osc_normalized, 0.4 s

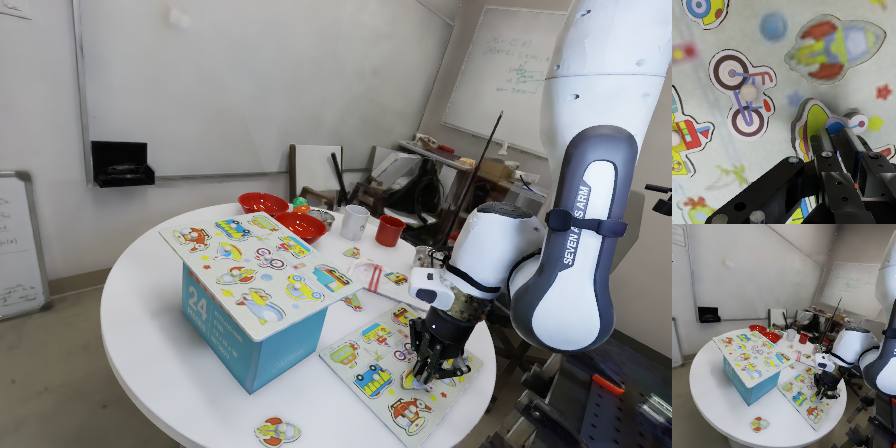R 354 7 30, 0 0 -100, -97 26 0, 12. Camera 254 499 485, 56 -72 -42, -69 -68 24

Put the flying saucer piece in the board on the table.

[0.004, 0.002, -0.008, 0.000, 0.000, 0.000, 0.99]
